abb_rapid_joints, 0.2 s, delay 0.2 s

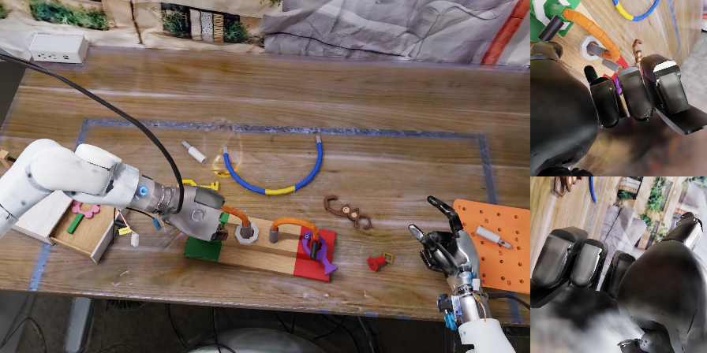R joints -91 -47 0 -102 51 23 2, 477 -303 168, 56 80 22, -80 46 38, 94, tips -13 -112 245, -14 -225 244, 9 -146 145, 33 -145 138, 48 -147 128. L joints 13 66 46 -113 76 -63 9, 435 121 152, 43 -3 -90, -4 -100 1, 36, tips -38 146 232, -38 192 232, -13 155 133, 7 158 128, 24 168 121. Camera -8 -32 1105, 51 4 -86, 8 -100 0
T_ROB_R: MoveAbsJ [-90.8,-46.9,-0.2,-101.6,51.2,23.3,2.0], vmax, fine, tool0;
T_ROB_R: g_MoveTo 94.0;
T_ROB_R: Set_thumb [-12.8,-111.8,244.8];
T_ROB_R: Set_index [-13.7,-225.4,243.5];
T_ROB_R: Set_middle [9.0,-145.7,144.6];
T_ROB_R: Set_ring [32.9,-145.4,137.7];
T_ROB_R: Set_little [48.2,-147.3,128.2];
T_ROB_L: MoveAbsJ [13.5,66.4,45.8,-113.1,75.6,-63.1,8.6], vmax, fine, tool0;
T_ROB_L: g_MoveTo 36.3;
T_ROB_L: Set_thumb [-38.4,146.4,232.5];
T_ROB_L: Set_index [-37.6,192.1,232.2];
T_ROB_L: Set_middle [-12.9,155.2,133.2];
T_ROB_L: Set_ring [7.2,158.4,128.1];
T_ROB_L: Set_little [23.7,168.3,120.8];

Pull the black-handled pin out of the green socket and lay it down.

T_ROB_L: MoveAbsJ [13.6,68.6,47.6,-113.9,83.5,-61.6,17.2], vmax, fine, tool0;
T_ROB_L: g_MoveTo 35.1;
T_ROB_L: Set_thumb [-38.5,146.1,232.6];
T_ROB_L: Set_index [-37.5,191.8,232.1];
